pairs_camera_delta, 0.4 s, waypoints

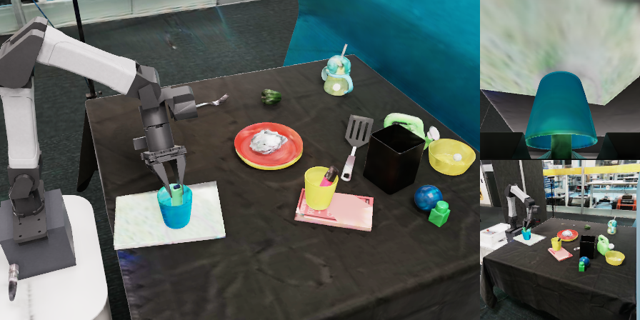R -139 66 1049, 20 97 13, 92 -24 32, 20. Camera 805, 0 -79 -61

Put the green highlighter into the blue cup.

position x=+0 y=+1 z=+1 rotation rx=-0.1 ry=+0.6 rz=-0.1 grip=-12
